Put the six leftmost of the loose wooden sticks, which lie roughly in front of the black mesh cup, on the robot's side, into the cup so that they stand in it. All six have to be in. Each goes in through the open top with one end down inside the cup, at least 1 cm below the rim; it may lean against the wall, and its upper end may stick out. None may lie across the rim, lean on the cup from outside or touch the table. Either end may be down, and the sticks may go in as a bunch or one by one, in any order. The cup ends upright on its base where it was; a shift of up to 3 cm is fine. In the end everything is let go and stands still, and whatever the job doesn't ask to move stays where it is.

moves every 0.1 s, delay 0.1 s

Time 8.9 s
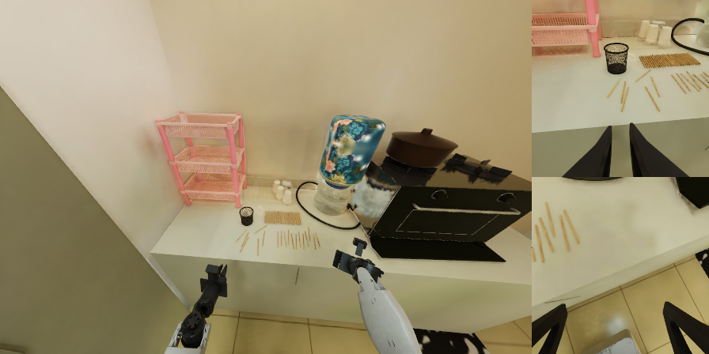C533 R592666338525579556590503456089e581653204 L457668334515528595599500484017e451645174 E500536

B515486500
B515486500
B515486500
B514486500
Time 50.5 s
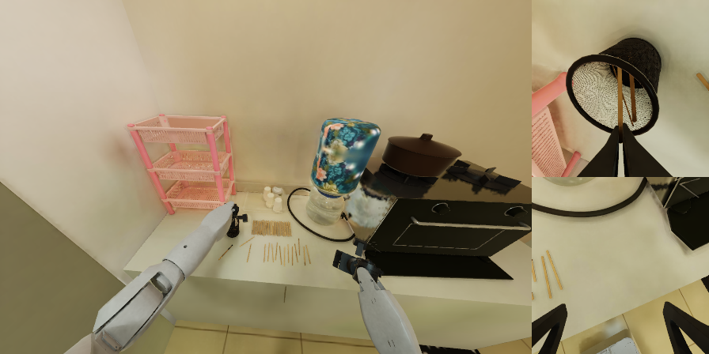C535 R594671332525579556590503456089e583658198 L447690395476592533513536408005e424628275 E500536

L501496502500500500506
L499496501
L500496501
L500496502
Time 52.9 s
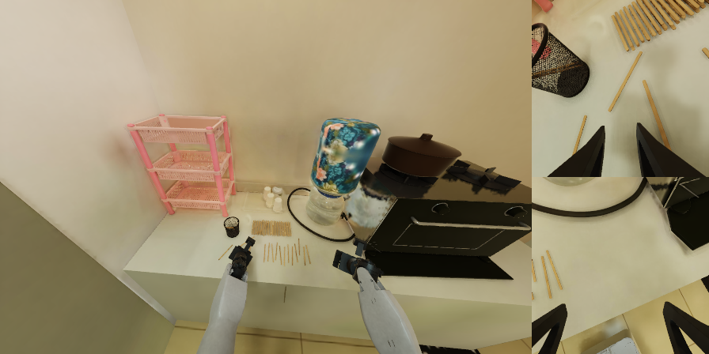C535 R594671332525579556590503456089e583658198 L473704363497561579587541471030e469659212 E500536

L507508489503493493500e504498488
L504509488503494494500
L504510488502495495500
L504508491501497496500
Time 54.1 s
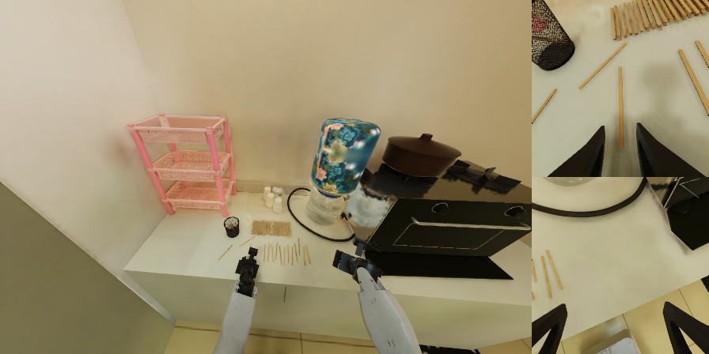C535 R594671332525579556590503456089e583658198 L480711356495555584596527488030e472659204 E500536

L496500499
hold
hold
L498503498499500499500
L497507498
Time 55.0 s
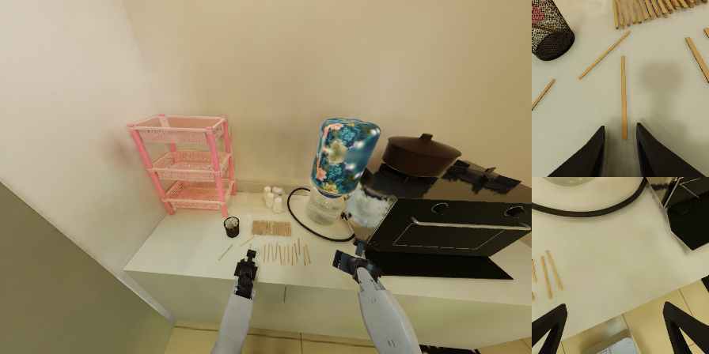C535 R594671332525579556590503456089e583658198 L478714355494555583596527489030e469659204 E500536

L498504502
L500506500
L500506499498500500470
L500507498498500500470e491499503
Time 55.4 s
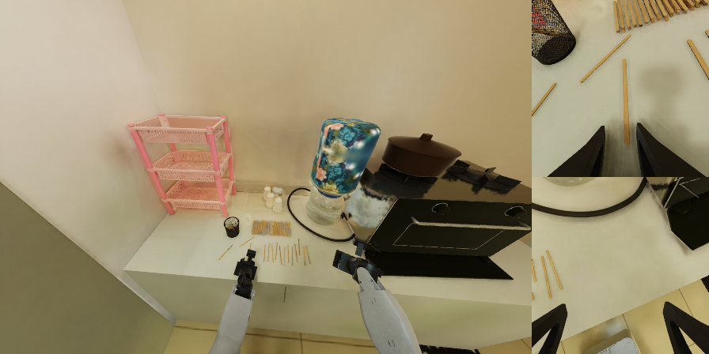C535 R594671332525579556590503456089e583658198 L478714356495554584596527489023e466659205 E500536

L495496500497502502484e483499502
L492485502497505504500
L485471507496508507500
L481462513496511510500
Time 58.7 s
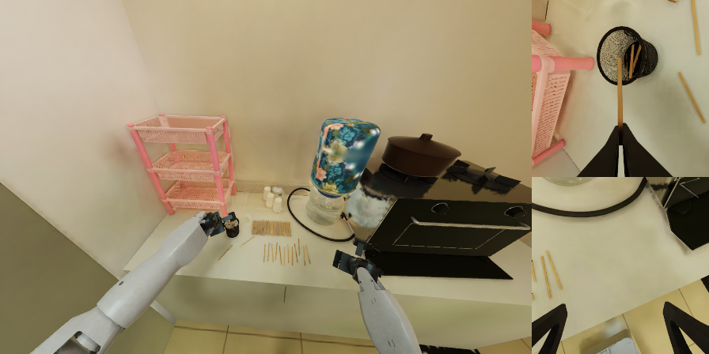C535 R594671332525579556590503456089e583658198 L440672379496583556538553424004e399629250 E500536

L502502529492506510497
L501497537492507512497
L504503537491506513497e529486549
L509513535489505513497e539489548
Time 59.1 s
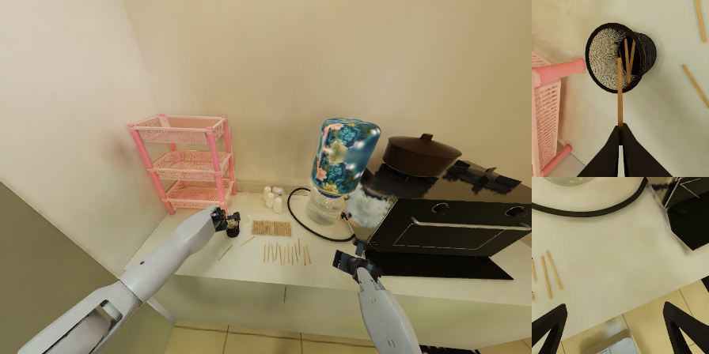C535 R594671332525579556590503456089e583658198 L441677386489588545524547415004e404625262 E500536

L516519528491504510497
L519520520492503507497
L510517511495501505497
L503513506497500503497
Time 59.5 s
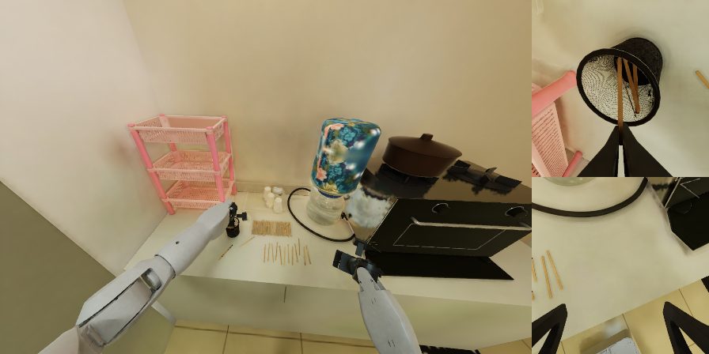C535 R594671332525579556590503456089e583658198 L447687395479591534513538408004e417623276 E500536

L498504503499500502514
L495499502500499501509
L497496503500499500506
L499496502
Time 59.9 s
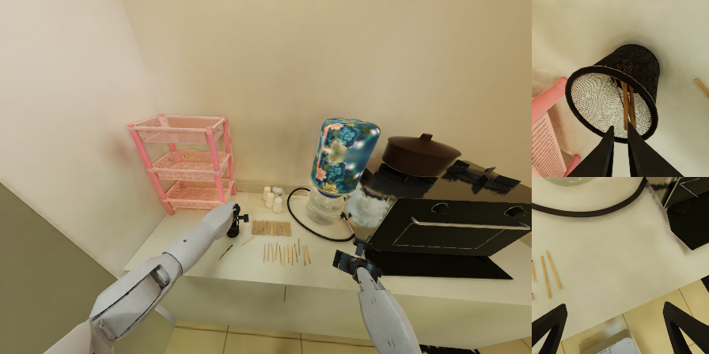C535 R594671332525579556590503456089e583658198 L448690395477592532512536407013e421623278 E500536

L499495502
L498496502
L499494500504500497505
L500492498507500494505
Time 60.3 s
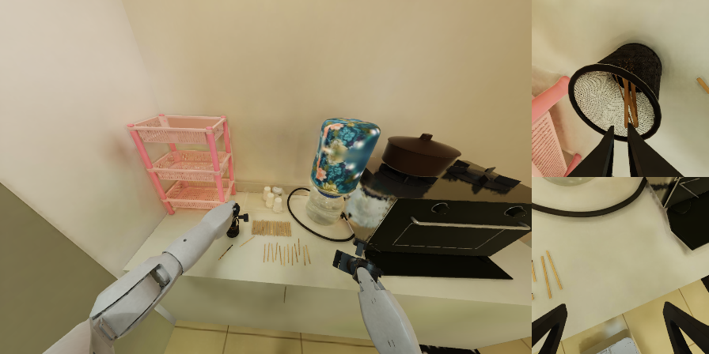C535 R594671332525579556590503456089e583658198 L448689396477592533513537408013e420624277 E500536

L498494490509499491500
L494500482509498489500
L493505473509497488500e483524454
L495507468509497487500e486526448
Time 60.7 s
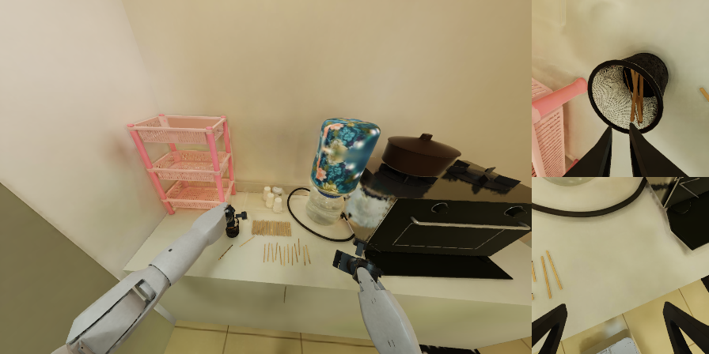C535 R594671332525579556590503456089e583658198 L447685394489588546520547414016e415628268 E500536

L498509466510497485500e488526444
L500511462511497483500e489526440
L497516461510495482514e493525438
L494520460509494480514e497524438
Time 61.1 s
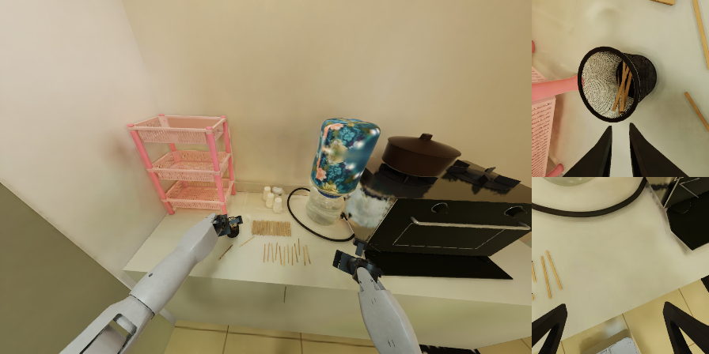C535 R594671332525579556590503456089e583658198 L446686386501583556532553421020e411636253 E500536

L491527460508493479508e502523439
L491532461507492478500e507522440
L491536461505492477500e511521443
L494538461504492476500e515519446
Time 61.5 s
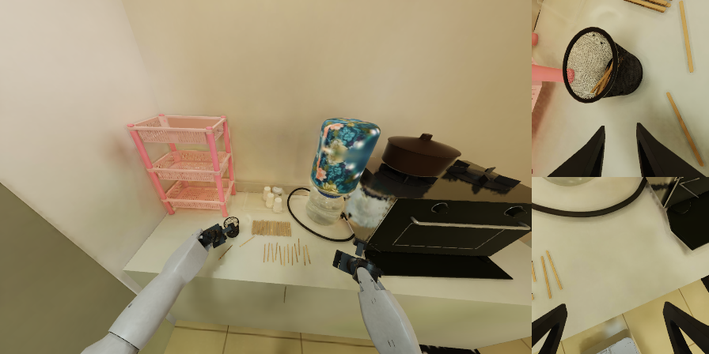C535 R594671332525579556590503456089e583658198 L442691377514575564548552429030e411642236 E500536

L495538462504492477500e516517451
L495535466503493480500e516513458
L497527475501496488500
L499519483501497492500
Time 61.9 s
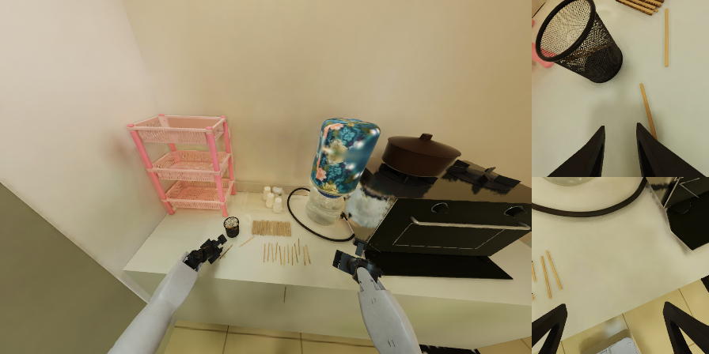C535 R594671332525579556590503456089e583658198 L440703366527566570567540437030e416648221 E500536

L499509490502497492500
L496508490502497492500
L497511489501498493500
L498510491500498496500
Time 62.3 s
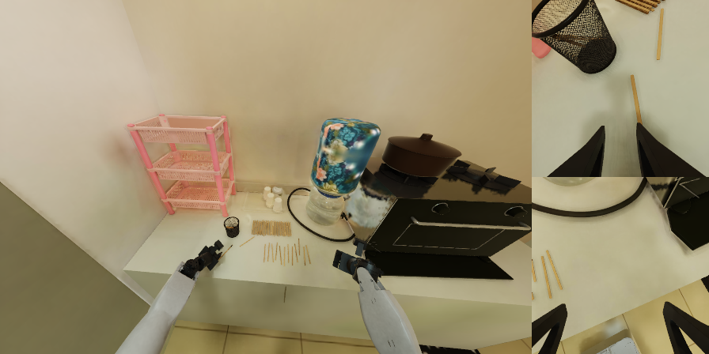C535 R594671332525579556590503456089e583658198 L439706362532560573573534441030e419650216 E500536

L499507494500498497500
L499504495501498496500
L498504495501498496500
L497507493500498496500
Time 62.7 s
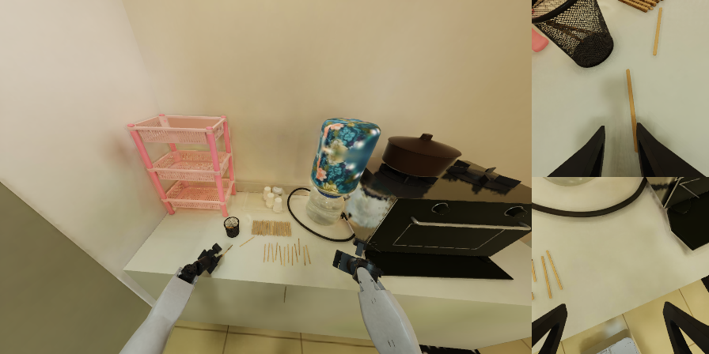C535 R594671332525579556590503456089e583658198 L439709360533558575576531442030e420651214 E500536

L498507492500499496500
L499504494500499497500
L499502497
hold
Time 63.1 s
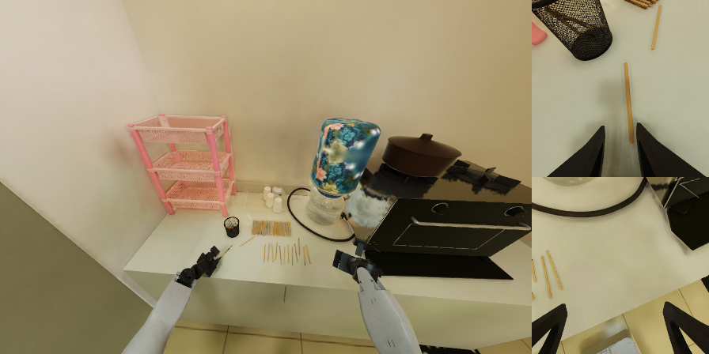C535 R594671332525579556590503456089e583658198 L438711358535556575578528444030e421651212 E500536

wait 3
L501504500501499500500
L503508500501498499500
L504508499
L503506499
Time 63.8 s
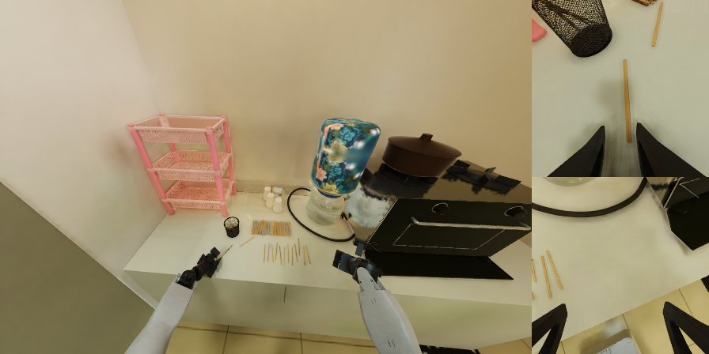C535 R594671332525579556590503456089e583658198 L439713358534555576579527445030e422652212 E500536

L500503501
L499504501
L499505500
L499507500
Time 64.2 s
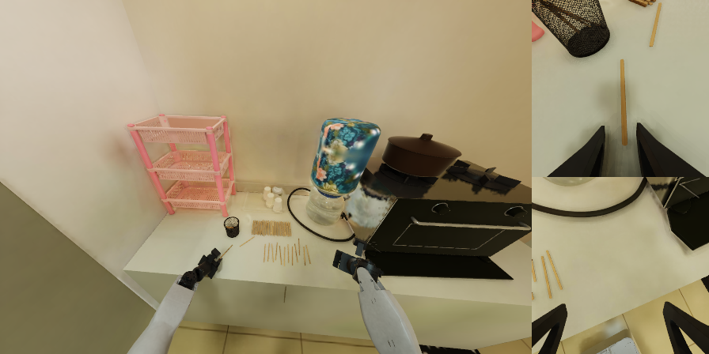C535 R594671332525579556590503456089e583658198 L439714358535554577579527445030e424652212 E500536

L499507499499499501470
L499508498498499502470
L499496499499500504484
L499484500499501505500
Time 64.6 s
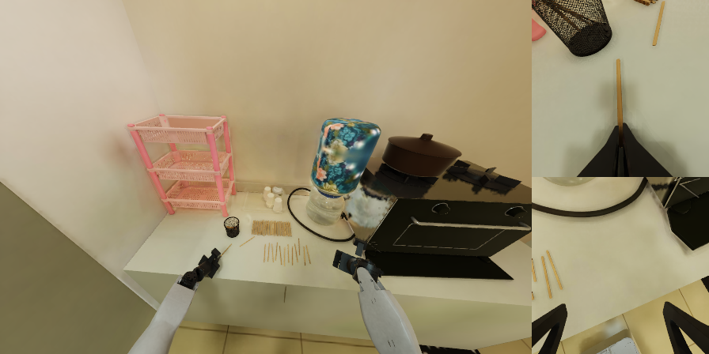C535 R594671332525579556590503456089e583658198 L439715359533554577580528446004e423652213 E500536

L500470502498503509500
L498458505499504513500
L496449510499506516497
L497446512498506517497
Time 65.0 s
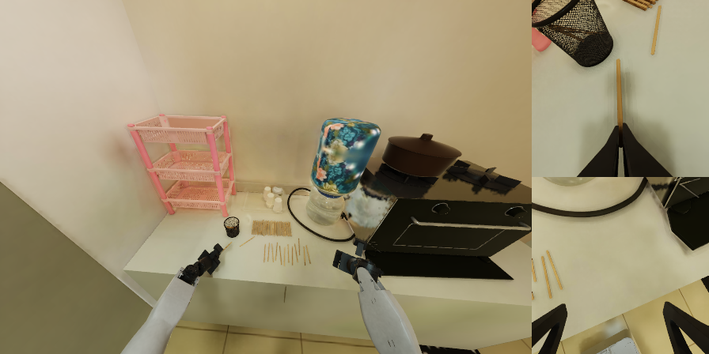C535 R594671332525579556590503456089e583658198 L440705359528561574574536442004e418650213 E500536

L497447515497506518497
L496447518498507518497
L495455522497507518497
L493460526496506518497
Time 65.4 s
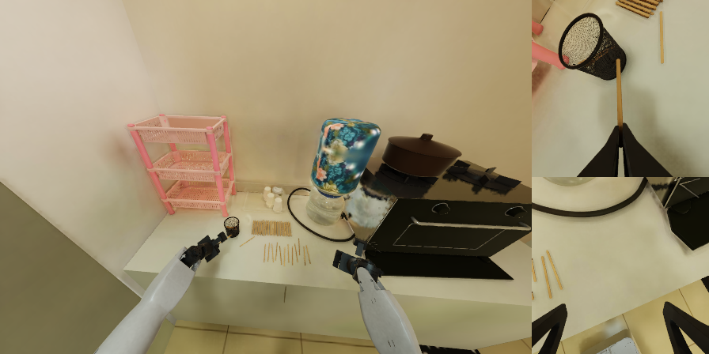C535 R594671332525579556590503456089e583658198 L440687363519571568557548434004e407644221 E500536

L493465530495505517497
L492468532494505517497
L492473529495504515497e490477545
L492476527495504513497e493479540
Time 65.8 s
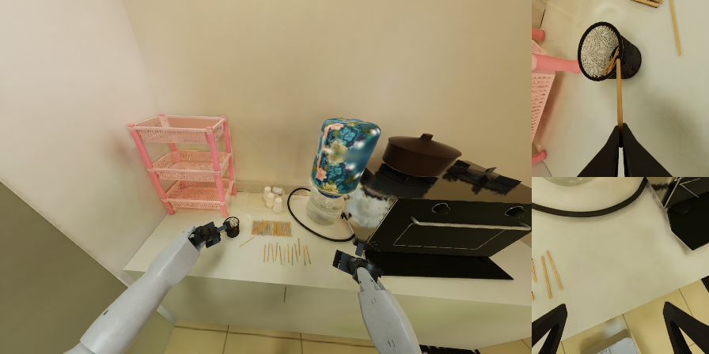C535 R594671332525579556590503456089e583658198 L439678372508580560541552425004e401636235 E500536

L493481519498502508497
L494486511501500503497
L497497501
L499501498
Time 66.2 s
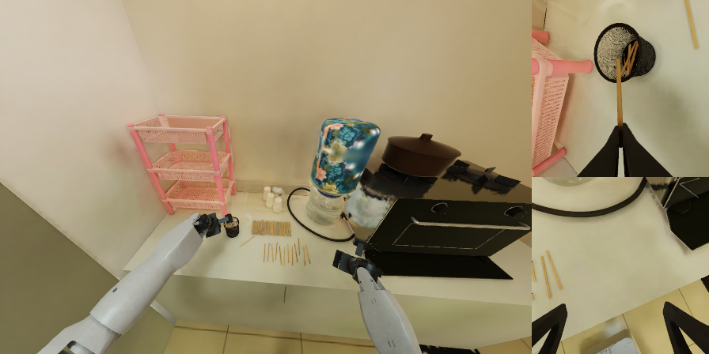C535 R594671332525579556590503456089e583658198 L437672378503582557534553422004e399632245 E500536

hold
hold
hold
hold
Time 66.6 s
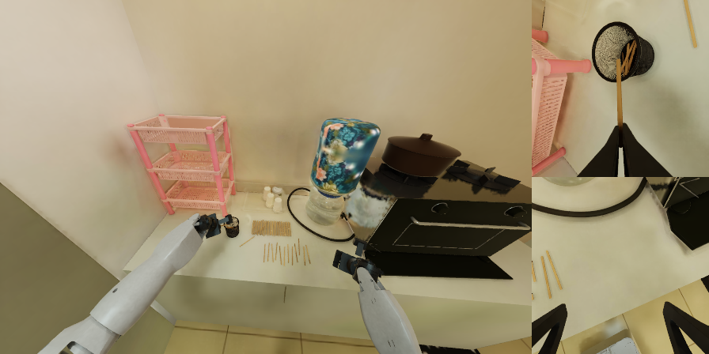C535 R594671332525579556590503456089e583658198 L437673378503582557534553422004e399632245 E500536

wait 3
L503500510497501504497
L506502520494502508497
L509498534492503511497
L512492543493503512497
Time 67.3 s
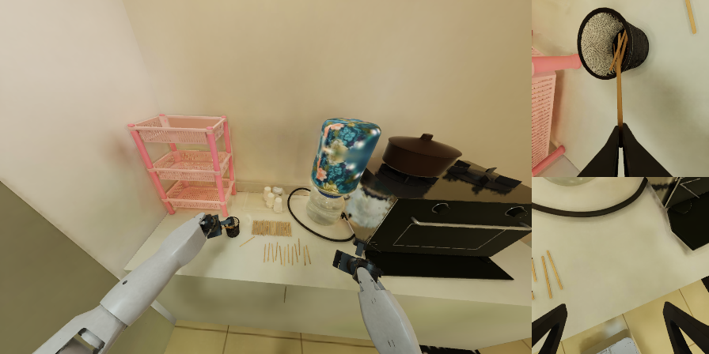C535 R594671332525579556590503456089e583658198 L437678380496586551528550418004e401630251 E500536

L509490533496502508497e522490540
L513502529493502509497e529492539
L517515526490502510497
L516510518494502505497
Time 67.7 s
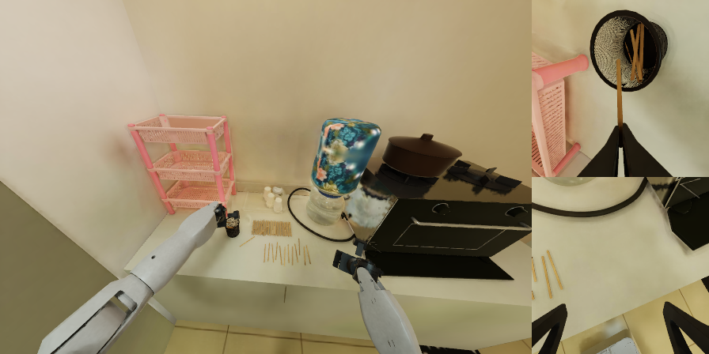C535 R594671332525579556590503456089e583658198 L439680390484589542519544412004e409626266 E500536

L515507516496502503497
L510515513494501506497
L504518510495500506497
L507511506497500502497
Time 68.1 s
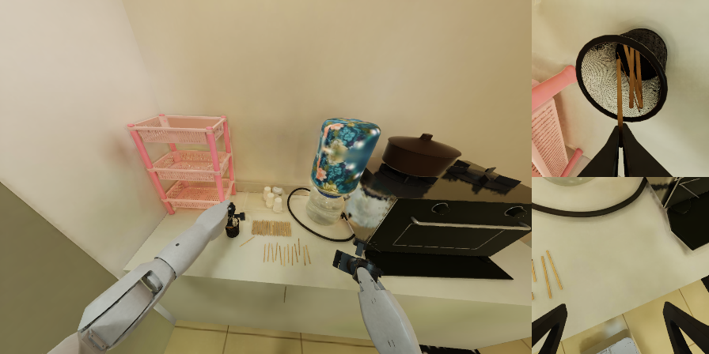C535 R594671332525579556590503456089e583658198 L443687395477591534513538408004e419625275 E500536

L508503503499501500514
L503498503500500500509
L502496502500500500506
L501496502
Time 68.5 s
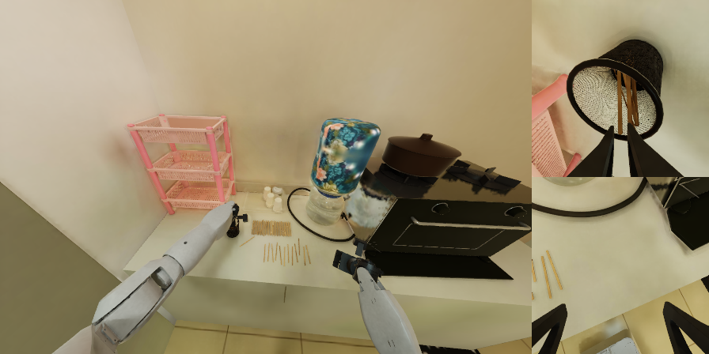C535 R594671332525579556590503456089e583658198 L446690396476592533513536408013e423625277 E500536

L501496503
L500497502
L502494500504500496506
L504491498507500493506
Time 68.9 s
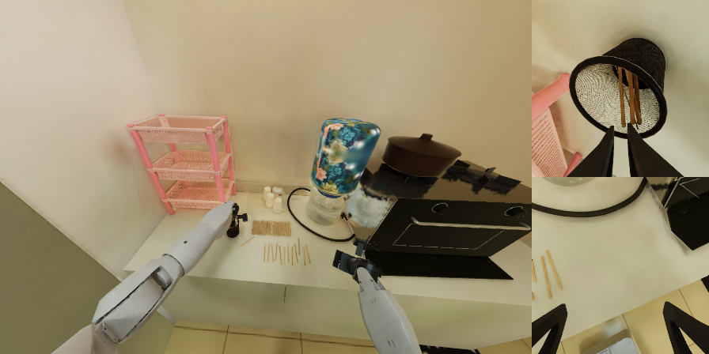C535 R594671332525579556590503456089e583658198 L446689397477591534513537408013e422626276 E500536

L510494490509500489500
L513499482510499487500
L521505474510499486500e496528457
L528508470510499485500e502531454
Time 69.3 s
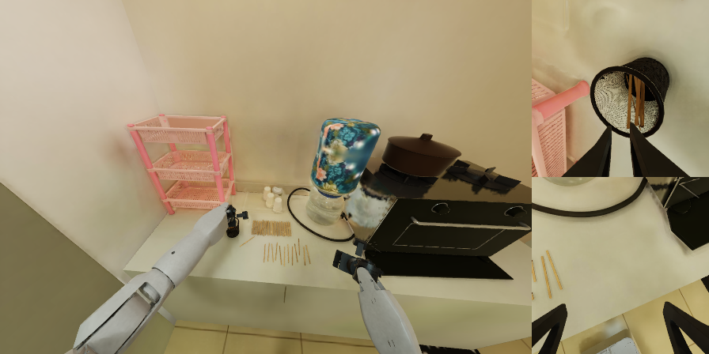C535 R594671332525579556590503456089e583658198 L450685395490588547520548415017e418631268 E500536

L522508477506500489500e504522467
L527511476505500487513e507521467
L527510478507500484513
L521516480506500482508
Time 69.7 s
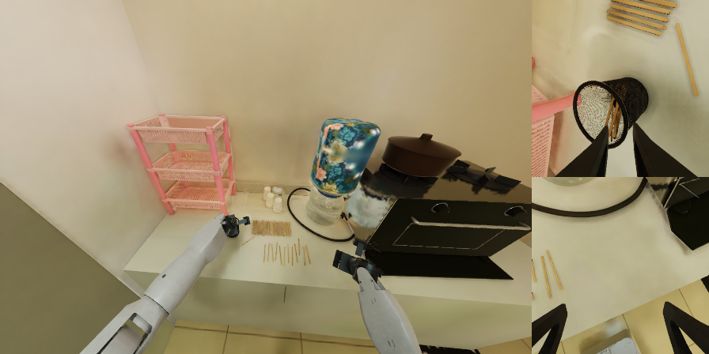C535 R594671332525579556590503456089e583658198 L458686388504582557530554421026e419640254 E500536

L516527479503500481500
L511531484501500481500
L508531487500500481500
L506531489500500480500
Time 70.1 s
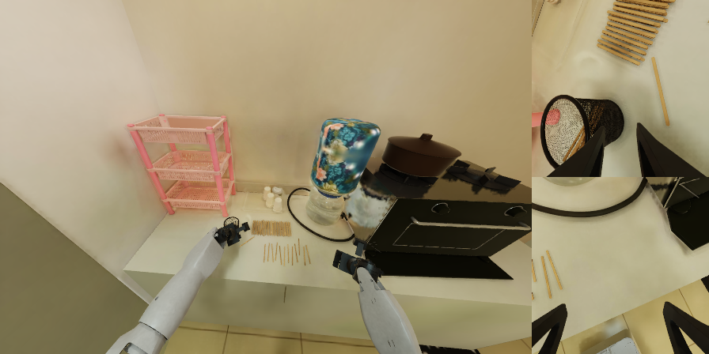C535 R594671332525579556590503456089e583658198 L463694382526574562543548424030e424646243 E500536

L505527491500500481500
L503519492499500489500
L504516493500500491500
L504511496501500490500
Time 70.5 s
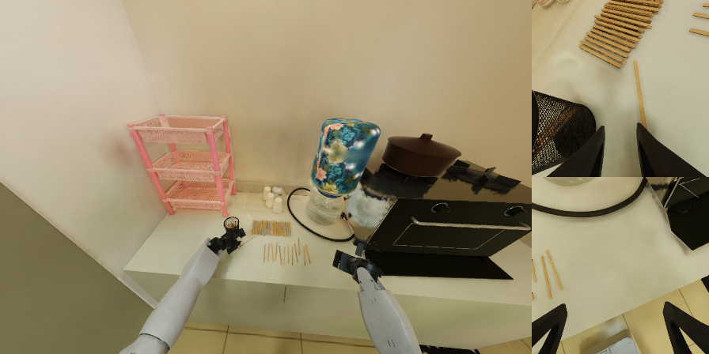C535 R594671332525579556590503456089e583658198 L465704379541567562552538424030e428649239 E500536

L502511497501499490500
L501512495500499492500
L502508496499499495500
L502506497500500495500
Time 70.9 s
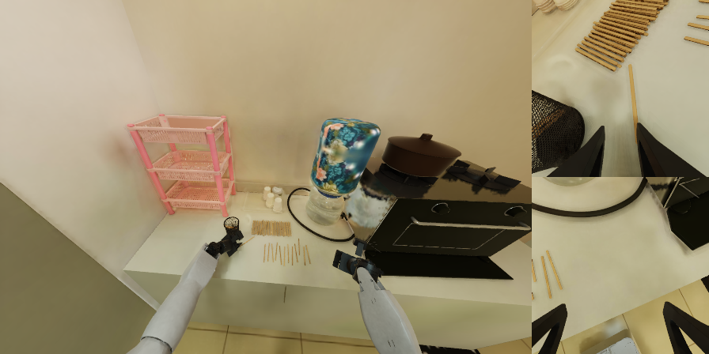C535 R594671332525579556590503456089e583658198 L465708378548561563556533424030e430650238 E500536

L502505498500500494500
L501506498500499494500
L501507498500499495500
L502505498500500495500
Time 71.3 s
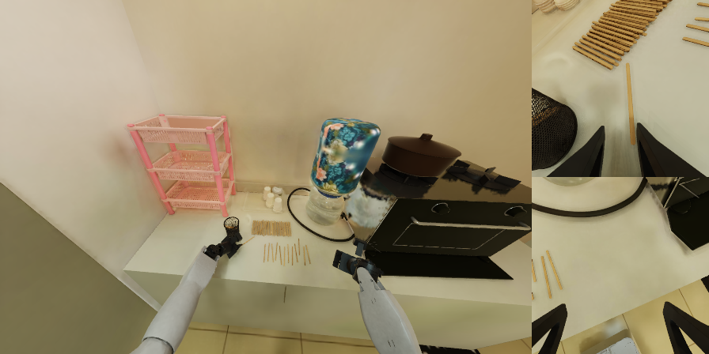C535 R594671332525579556590503456089e583658198 L466710378552557563559530425030e432651238 E500536

L501503498500500497500
hold
hold
hold
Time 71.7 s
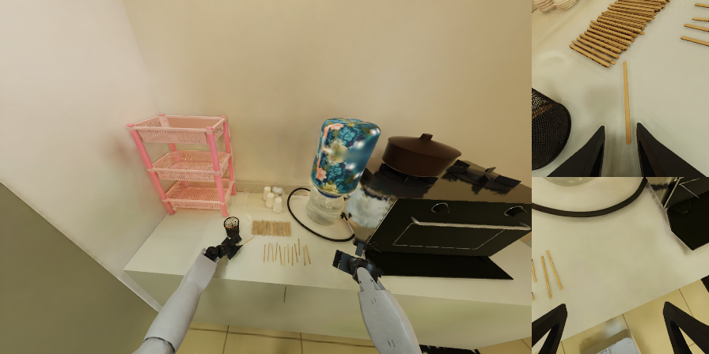C535 R594671332525579556590503456089e583658198 L466712377554556563560528425030e432651238 E500536

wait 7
L501502499
L502505499499501500500
L502507499
L500505500
L502502502
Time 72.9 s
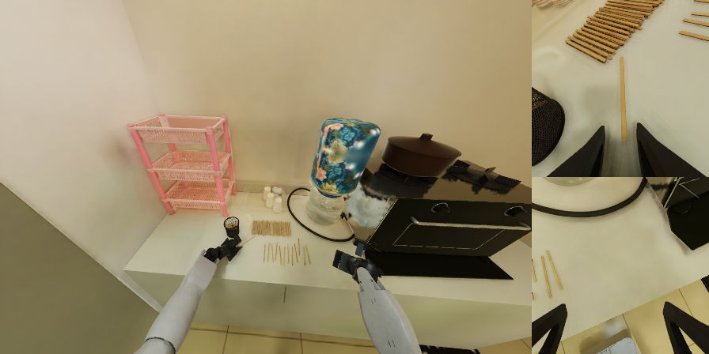C535 R594671332525579556590503456089e583658198 L466714377554556563560527425030e433651238 E500536

L502503502
L502505501
L502506499
L502506498499500500470
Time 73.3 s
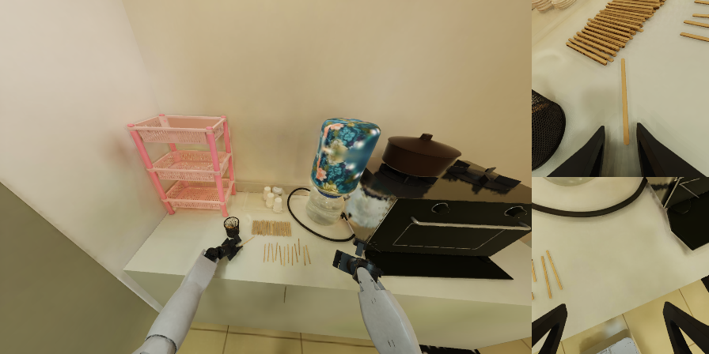C535 R594671332525579556590503456089e583658198 L466714378555555563559527424030e433651239 E500536

L502506498499500501470
L499495499500499503484
L496484499500499505500
L490470500501500509500
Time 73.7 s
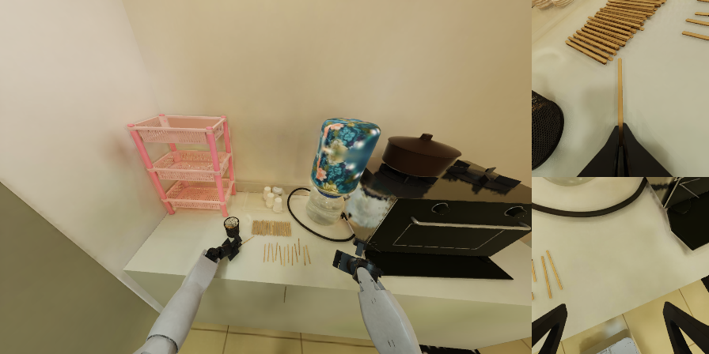C535 R594671332525579556590503456089e583658198 L467714377554556563560528425004e433651239 E500536

L483460502501499512500
L474453504501499516497
L472450505501499518497
L472451506501499519497
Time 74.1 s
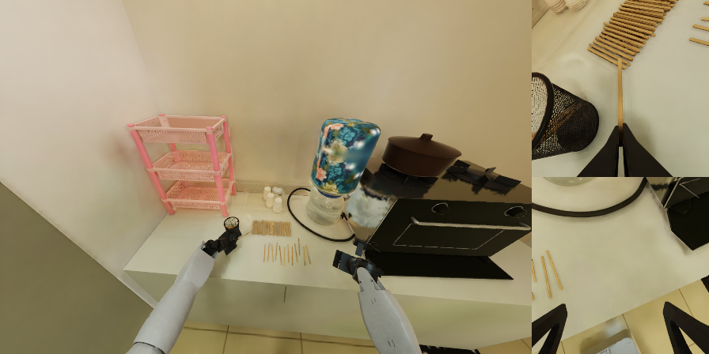C535 R594671332525579556590503456089e583658198 L461699378542564565556538426004e426649236 E500536

L473452506500499518497
L474456507499500518497
L473461508498501519497
L474467508496501518497
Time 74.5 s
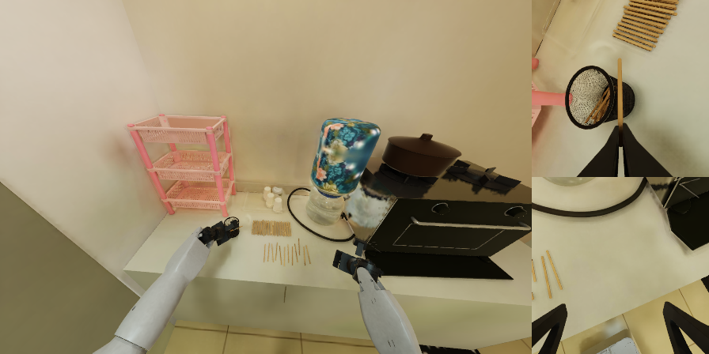C535 R594671332525579556590503456089e583658198 L451683379524574563545549425004e415644239 E500536

L474471509495501517497
L478475509496500515497
L481478508498500512497
L489485505499500507497
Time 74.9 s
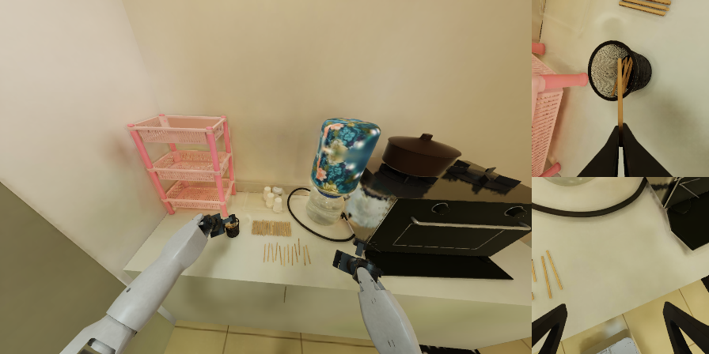C535 R594671332525579556590503456089e583658198 L442675381508582557533552421004e407636246 E500536

L495493502
L499498501
hold
hold
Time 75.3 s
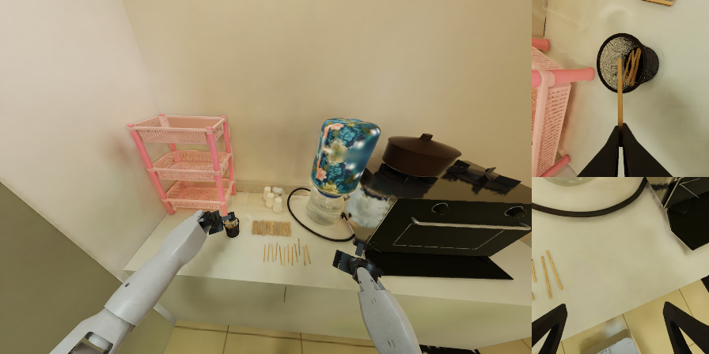C535 R594671332525579556590503456089e583658198 L440673382504582557531553421004e405634248 E500536

L499498500
L499498500
L499498500
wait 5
L501500508497501504497
L501502515494501508497
